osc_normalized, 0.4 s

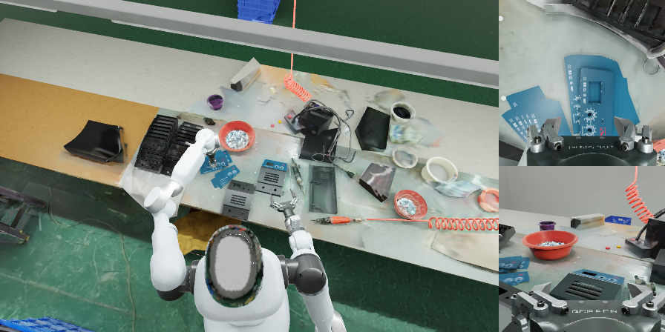R 422 -215 154, 95 16 -27, 17 -98 2, 102. L 654 140 93, 16 2 -99, 98 11 16, 74. Camera -82 -32 1408, 47 -2 -88, -6 -100 -1

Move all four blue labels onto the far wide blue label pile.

done
